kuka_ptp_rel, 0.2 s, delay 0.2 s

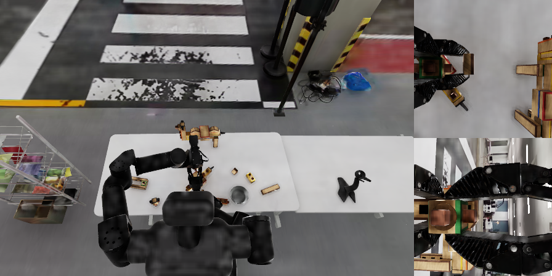R joints -19 -4 58 -50 -15 -36 -44, 520 -1 171, 100 8 0, 8 -100 0, 31. L joints -80 21 -95 -91 146 10 77, 470 -11 228, 26 1 -96, 7 -100 0, 31. Camera -94 -38 1429, 53 -4 -85, -4 -100 2

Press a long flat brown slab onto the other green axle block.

R: PTP_REL {A1 -0.81, A2 -0.85, A3 2.97, A4 -0.62, A5 -2.06, A6 0.00, A7 -2.72}
R: GRIP(16.5)
L: GRIP(16.8)
